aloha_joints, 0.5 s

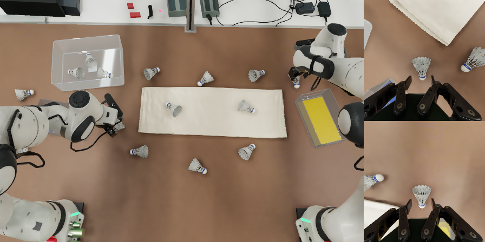R joints 8 39 -9 -98 8 136 -16, 666 -527 52, 0 1 -100, 20 -98 -1, 62. L joints -12 7 -10 -153 5 163 27, 391 368 51, 1 0 -100, -79 -62 -1, 62. Camera 11 14 1241, 33 2 -94, 2 -100 -1
[-0.213, 0.124, -0.172, -2.674, 0.096, 2.837, 0.472, 0.70, 0.134, 0.682, -0.149, -1.705, 0.146, 2.369, -0.279, 0.70]

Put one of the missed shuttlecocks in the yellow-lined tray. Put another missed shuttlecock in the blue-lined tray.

[-0.233, 0.231, -0.136, -2.659, 0.151, 2.921, 0.433, 0.70, 0.155, 0.702, -0.162, -1.790, 0.164, 2.466, -0.222, 0.70]
